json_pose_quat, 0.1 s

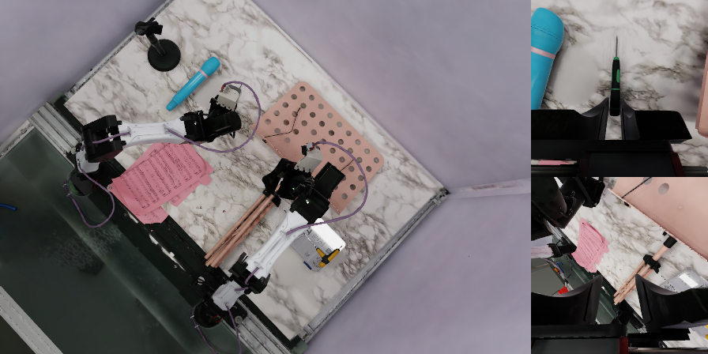R 398 -164 218, 6 67 -74, 46 -68 -57, 57. L 456 119 39, 67 27 -69, 33 -94 -4, 17. Camera 326 -212 1408, 5 6 -100, 71 -71 -1
{"right": {"position": [0.398, -0.164, 0.218], "rotation": [0.341, -0.909, -0.212, -0.114], "gripper": 0.057}, "left": {"position": [0.456, 0.119, 0.039], "rotation": [0.084, -0.907, -0.148, -0.385], "gripper": 0.017}}

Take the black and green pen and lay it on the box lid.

{"left": {"position": [0.459, 0.115, 0.053], "rotation": [0.068, -0.902, -0.155, -0.397], "gripper": 0.000}}
